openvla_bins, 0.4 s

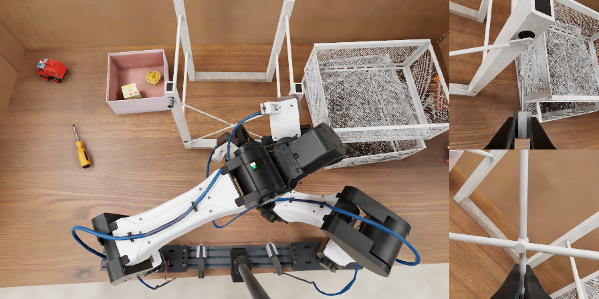R 43 -59 780, -16 -90 41, 69 -40 -61, 4. L 156 -39 605, 35 -44 83, 88 -15 -45, 12. Camera 893, 0 -34 -94

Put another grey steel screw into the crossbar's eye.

128 128 128 128 128 128 0 129 122 130 128 127 128 0
